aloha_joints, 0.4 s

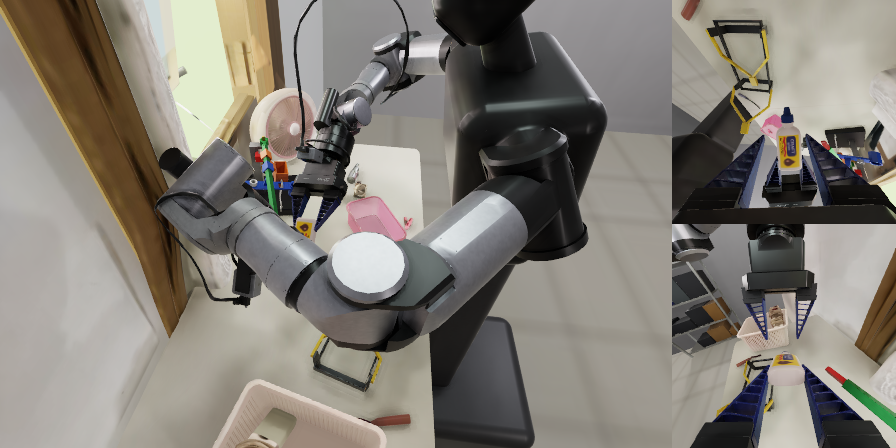R joints -54 -56 62 -116 -96 18 -112, 339 88 253, 17 94 -30, 94 -25 -23, 47. L joints -72 65 -52 -85 112 94 -26, 353 170 249, -27 -32 -91, 95 -25 -19, 61. Camera 215 637 828, 8 -70 -71, -99 -12 1
[-1.253, 1.137, -0.911, -1.483, 1.962, 1.635, -0.459, 0.59, -0.937, -0.982, 1.076, -2.033, -1.678, 0.308, -1.951, 0.45]

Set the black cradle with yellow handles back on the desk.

[-1.073, 1.244, -0.906, -1.622, 1.965, 1.469, -0.362, 0.44, -1.080, -1.198, 1.049, -2.198, -1.484, 0.472, -1.470, 0.02]
